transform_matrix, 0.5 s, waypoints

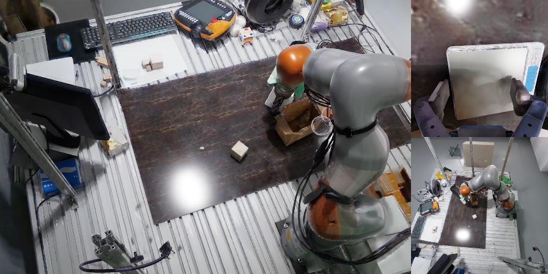R 577 -133 22, 15 -15 -98, 66 -72 21, 76. Camera -88 536 1349, 40 -20 -89, -32 -94 7
matrix: 0.733 0.664 0.146 0.577 0.680 -0.718 -0.149 -0.133 0.006 0.208 -0.978 0.022; gripper: 0.076

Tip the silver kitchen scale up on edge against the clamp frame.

matrix: 0.735 0.663 0.142 0.574 0.678 -0.720 -0.150 -0.137 0.002 0.206 -0.978 0.016
